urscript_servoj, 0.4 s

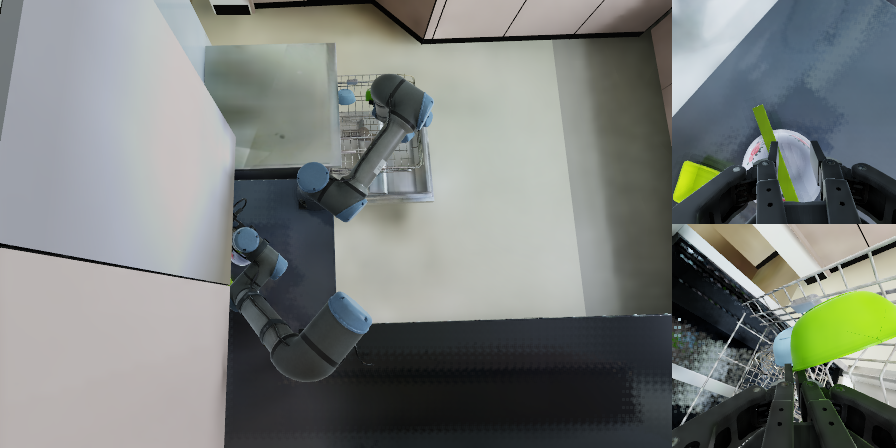R joints -218 -164 -92 -27 157 -57, -270 -830 620, 77 -50 -39, -61 -41 -68, 5. L joints -132 -92 -131 -27 96 5, 288 -96 954, 32 -15 -94, -71 -69 -13, 32. Camera -76 141 2418, 0 -20 -98, -100 2 0
servoj([-3.8096, -2.8658, -1.5978, -0.4654, 2.7352, -0.9884]) # right
rq_move(241) # right
servoj([-2.3043, -1.5997, -2.2893, -0.4761, 1.6733, 0.0921]) # left
rq_move(163) # left

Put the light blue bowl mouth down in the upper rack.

rq_move(255) # right
servoj([-2.2321, -1.5537, -2.3519, -0.4951, 1.6381, -0.1687]) # left
rq_move(162) # left
